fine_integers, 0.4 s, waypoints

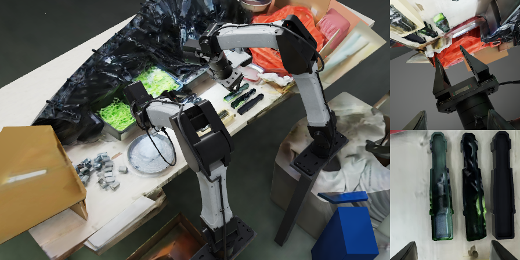R 345 -179 86, -7 -41 -91, -100 5 5, 49. L 353 13 140, 5 -91 -40, 92 -11 38, 43. Camera -243 588 1083, 43 -44 -79, -70 -71 1
34539,-17897,8585,19213,-20011,3575,4940,35251,1302,14016,16915,11646,-6965,4261

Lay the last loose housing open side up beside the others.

35719,-17081,10415,19198,-20189,4057,4972,35257,1256,14034,16965,11760,-7015,4408
